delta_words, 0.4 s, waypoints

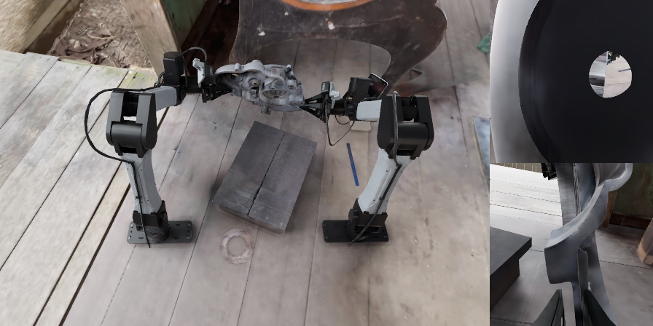R 206 709 613, -98 11 19, 17 -16 97, 15. L -57 645 646, 99 8 9, 7 25 -97, 36. Camera 850, 0 88 47, 100 0 0

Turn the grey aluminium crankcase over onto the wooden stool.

R right 15 up 35 near 35 tipaway 41 ccw 2 tipright 5 close 7 L right 10 near 60 tipaway 42 cw 10 tipright 3 close 7
